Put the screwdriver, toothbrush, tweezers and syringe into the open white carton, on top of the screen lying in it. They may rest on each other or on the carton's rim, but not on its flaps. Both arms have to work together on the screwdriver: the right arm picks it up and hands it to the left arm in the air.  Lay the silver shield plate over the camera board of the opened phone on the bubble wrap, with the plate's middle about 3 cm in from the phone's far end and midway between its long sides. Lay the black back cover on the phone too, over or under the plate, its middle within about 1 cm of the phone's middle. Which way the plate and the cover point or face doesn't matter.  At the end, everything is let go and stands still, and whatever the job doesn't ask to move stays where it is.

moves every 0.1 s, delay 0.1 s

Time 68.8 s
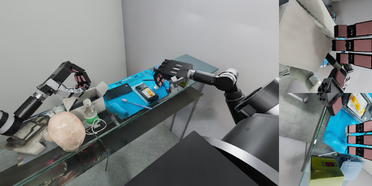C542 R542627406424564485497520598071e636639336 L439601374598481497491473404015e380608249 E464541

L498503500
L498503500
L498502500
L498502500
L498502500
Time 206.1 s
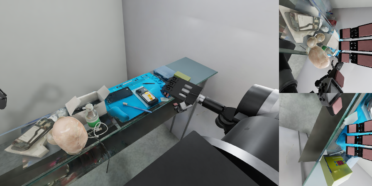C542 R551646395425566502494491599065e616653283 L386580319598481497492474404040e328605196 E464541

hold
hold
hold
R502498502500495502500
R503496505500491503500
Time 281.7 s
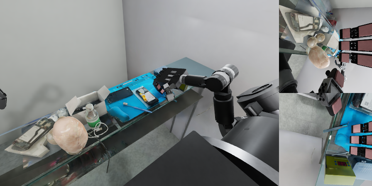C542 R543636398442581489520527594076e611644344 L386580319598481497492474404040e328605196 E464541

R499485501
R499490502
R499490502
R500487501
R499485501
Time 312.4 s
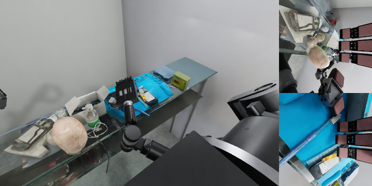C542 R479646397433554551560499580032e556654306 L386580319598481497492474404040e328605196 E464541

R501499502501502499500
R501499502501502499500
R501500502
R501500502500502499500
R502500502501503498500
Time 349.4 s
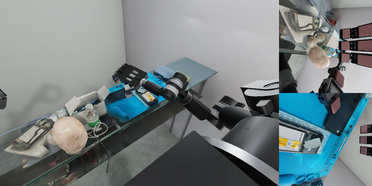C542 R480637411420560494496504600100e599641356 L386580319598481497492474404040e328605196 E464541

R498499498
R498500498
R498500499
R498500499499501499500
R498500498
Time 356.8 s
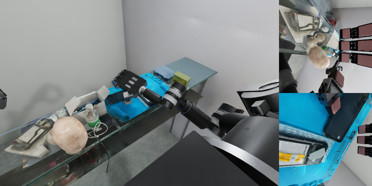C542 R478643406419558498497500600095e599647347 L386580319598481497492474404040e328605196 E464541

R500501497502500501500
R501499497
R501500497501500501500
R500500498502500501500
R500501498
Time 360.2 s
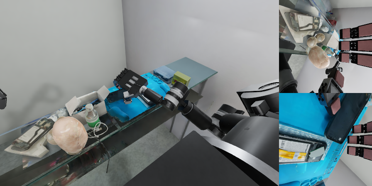C542 R479640404418558500499498600070e597648345 L386580319598481497492474404040e328605196 E464541

R508494496500510500500
R508495496500511500500
R511496496500514500500
R507498495499509501500
R507498496499510501500
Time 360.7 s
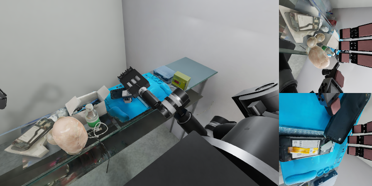C542 R484637403420558518520498598070e585654332 L386580319598481497492474404040e328605196 E464541

R511497497500514500500
R505497495500509500500
R506499496500510500500
R511499497500515500500
R511500495499516501500
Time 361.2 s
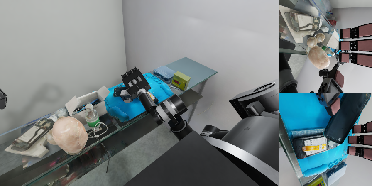C542 R490636402427558536542497591070e573656319 L386580319598481497492474404040e328605196 E464541

R510500495499516501500e467496468
R510499495500517500500e468494473
R511499496500517500500
R510499497500516500500
R509500497500516500500
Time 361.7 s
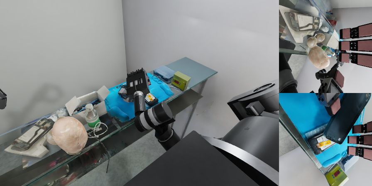C542 R497636400441557557569498572070e557653307 L386580319598481497492474404040e328605196 E464541

R509500497500515500500
R509499498500515499500e480490513
R504499499500509499500e490494517
R504497500501508500500
R507500499500511500500
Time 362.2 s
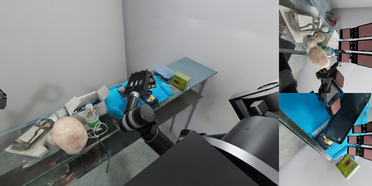C542 R501636399458558570585498553070e547648309 L386580319598481497492474404040e328605196 E464541

R506499499500510500500
R505499500500509500500e490492518
R505501500500509500500e491491522
R505499501501508500500
R504499500500508500500
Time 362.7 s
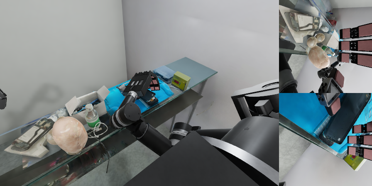C542 R505636399471558577593498536070e541644315 L386580319598481497492474404040e328605196 E464541

R503500500500507500500
R503500501500506500500e495493516
R503500500500506500500e497494518
R504499501501505500500
R503500501500504500500
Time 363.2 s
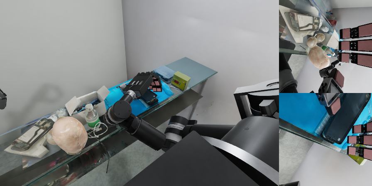C542 R507637399481557580597498524070e537640321 L386580319598481497492474404040e328605196 E464541

R502500500500504500500
R501500500500503500500e498495512
R501500500500503500500e499495514
R502498502500503500500
R502500501500503500500
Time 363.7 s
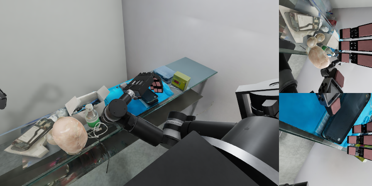C542 R508637399487558581598498517070e536638325 L386580319598481497492474404040e328605196 E464541

R502500500500504500500
R502500500500504500500
R502500500500503500500
R502500500500503499500e498495509
R502500500500504500500e498494510
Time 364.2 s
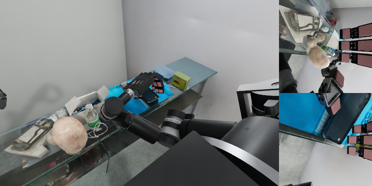C542 R509637399492558581599498511070e534636326 L386580319598481497492474404040e328605196 E464541

R502499501500504500500
R502500500
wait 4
R500501500
R501502500
R501503500
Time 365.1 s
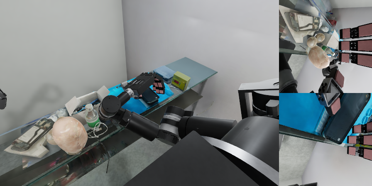C542 R510637399496558581600498507070e533634329 L386580319598481497492474404040e328605196 E464541

R500503500
R500502499
R501502499500499500500
R501503500
R501503500
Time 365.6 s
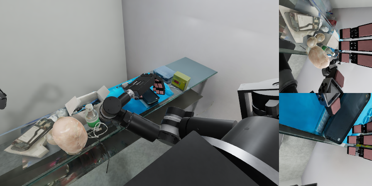C542 R511639399495558581600498507070e534635328 L386580319598481497492474404040e328605196 E464541

Re503500506
R500501500e503500506
R500501501
R500502500
R500502500
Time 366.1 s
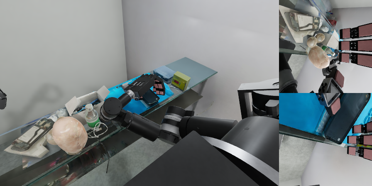C542 R511640399495558581600498508070e534635330 L386580319598481497492474404040e328605196 E464541

R500503500
hold
hold
hold
hold
R499500500500500500526
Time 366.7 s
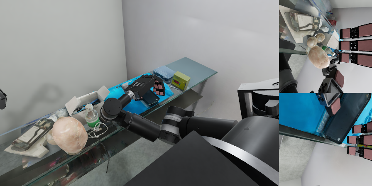C542 R511641399495558581600498508070e535635329 L386580319598481497492474404040e328605196 E464541

R499500500500500500526
R500499500501499500508
hold
hold
hold
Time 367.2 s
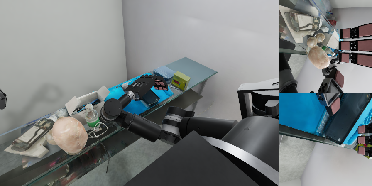C542 R511641399495557582600498508095e535636329 L386580319598481497492474404040e328605196 E464541

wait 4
R499497500
R498494499
R498490499
R499487499
R500486500
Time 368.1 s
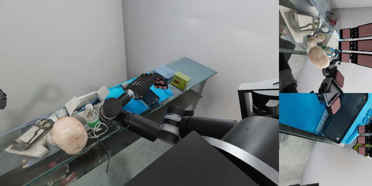C542 R510637398495557582600498508095e534635330 L386580319598481497492474404040e328605196 E464541

R499486500
R499486500
R499488500
R499493500
R500498500
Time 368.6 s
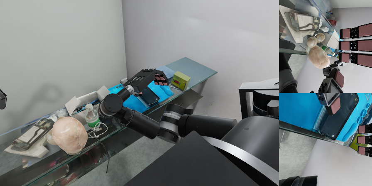C542 R510631398494557582600498508095e533633331 L386580319598481497492474404040e328605196 E464541

hold
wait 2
R499500502e500500500
R497501506501498501500e502503498
R495501512503494502500e506507495
R493502517505492503500e510512493
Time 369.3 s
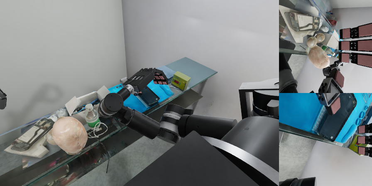C542 R509631401491556583599499511095e533634330 L386580319598481497492474404040e328605196 E464541

R491504520506490503500e513514490
R489504522506488504500e516516488
R488504522507486506500e518518486
R486503522508485506500e521519484
R486504520508485506500e521518483
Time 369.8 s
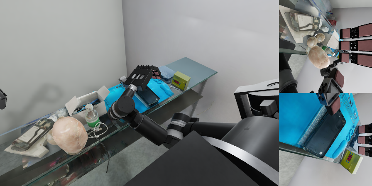C542 R502631413467542584594505534095e541642324 L386580319598481497492474404040e328605196 E464541

R487502518508484508500e523518482
R488501514508483508500e525518480
R489500510507484507500e525516480
R490499506507484507500e524514480
R491498502507484507500e525513479
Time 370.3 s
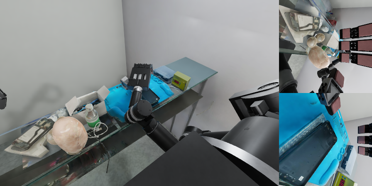C542 R494630421436522574577510563095e553651314 L386580319598481497492474404040e328605196 E464541

R494499498506485506500e524511480
R495498495505486505500e523509482
R497498493504487504500e520507483
R499499492503489503500e517506485
R500500492502492502500e515504488
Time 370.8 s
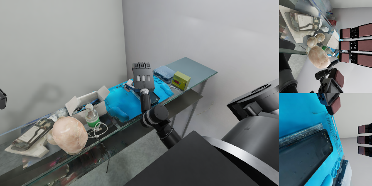C542 R490628419416507554555509583095e564656304 L386580319598481497492474404040e328605196 E464541

R500500494502494502500e510503492
R500500496501496501500e506502495
Re502500498
hold
hold
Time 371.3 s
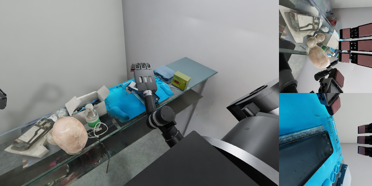C542 R490628416412504548548508587095e569657301 L386580319598481497492474404040e328605196 E464541

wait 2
B505500500
B510500500
B515500500
B518500500
B520499500
B521499500
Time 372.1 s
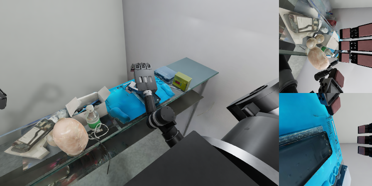C542 R489631418413504548549508587095e567659302 L384582321598481496492474404040e325608199 E464541

B521499500
B521499500
B521499500
B521499500
B521499500
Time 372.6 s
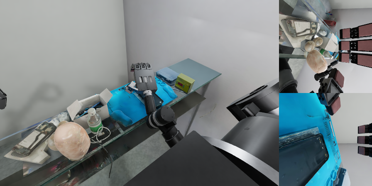C541 R491629418413504548548508587095e570657302 L387580321598481497492474404040e328605199 E464541

B521499500
B521499500
B521499500
B516499500
B511499500
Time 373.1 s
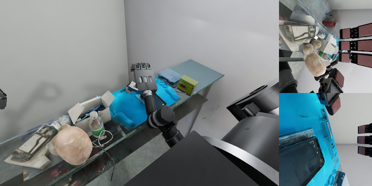C542 R490627418412504548548508587095e569655302 L386578321598481497492474404040e328604198 E464541

B507499500
hold
hold
hold
hold
